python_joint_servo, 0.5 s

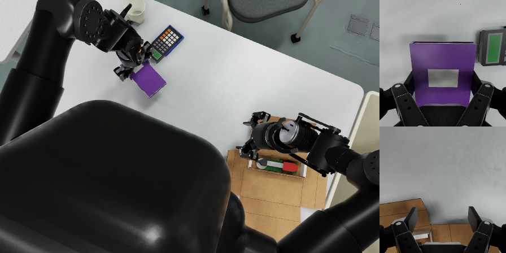R joints 78 -30 -34 88 54 -10 -19, 274 -149 109, -4 37 -93, 99 13 1, 76. L joints -95 5 70 -73 117 2 -22, 336 258 68, 0 0 -100, 93 -36 0, 77. Camera 89 -55 1047, 15 7 -99, 44 -90 0
right.servo_j([1.361, -0.523, -0.587, 1.541, 0.940, -0.166, -0.333])
right.gripper.move(0.076)
left.servo_j([-1.666, 0.085, 1.214, -1.274, 2.043, 0.040, -0.377])
left.gripper.move(0.077)

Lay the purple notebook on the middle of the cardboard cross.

right.servo_j([1.362, -0.187, -0.348, 1.462, 1.191, -0.446, -0.209])
right.gripper.move(0.087)
left.servo_j([-1.738, 0.008, 0.901, -1.482, 1.726, -0.416, -0.259])
left.gripper.move(0.061)
